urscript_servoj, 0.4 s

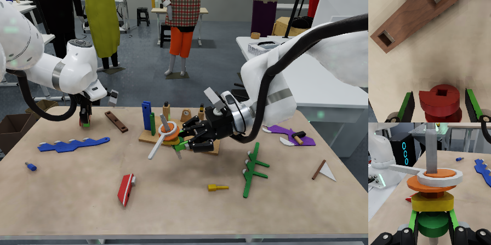R joints 40 3 -16 -137 88 107 -138, 368 9 147, -25 94 -24, 96 26 2, 40. L joints -33 22 29 -113 6 139 72, 638 393 28, 14 22 -97, -97 -16 -17, 69. Camera -75 5 557, 79 -3 -61, -2 -100 2
servoj([0.6940, 0.0478, -0.2822, -2.3890, 1.5320, 1.8622, -2.4090]) # right
rq_move(138) # right
servoj([-0.5817, 0.3786, 0.5055, -1.9786, 0.1008, 2.4346, 1.2572]) # left
rq_move(54) # left

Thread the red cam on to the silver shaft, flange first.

rq_move(254) # right
servoj([-0.5725, 0.3980, 0.4999, -1.9778, 0.0895, 2.4532, 1.2650]) # left
rq_move(55) # left
